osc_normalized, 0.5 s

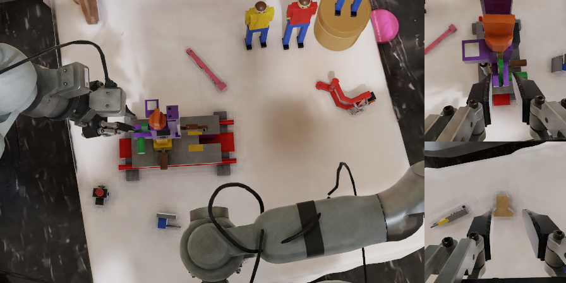R 187 9 51, 1 1 -100, 17 99 1, 32. L 453 90 206, -9 -47 -88, -98 20 -1, 20. Camera 107 33 1359, 23 -6 -97, -25 -97 0

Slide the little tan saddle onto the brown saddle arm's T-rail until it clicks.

[-0.011, -0.009, -0.199, -0.001, 0.004, -0.018, 0.46, 0.000, 0.000, 0.000, 0.000, 0.000, 0.000, 0.60]
